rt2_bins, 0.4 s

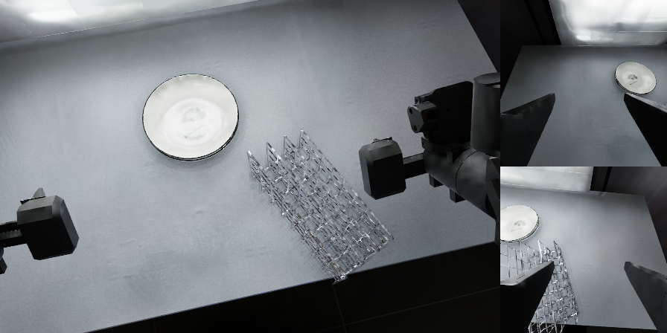R 342 -261 240, 67 -1 -75, 5 -100 6, 86. L 353 247 271, 77 -1 -64, -2 -100 -1, 86. Camera 155 -1 753, 35 -8 -93, -22 -98 0

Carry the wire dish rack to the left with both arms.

0 79 124 69 145 212 185 0 128 128 128 128 128 128 0
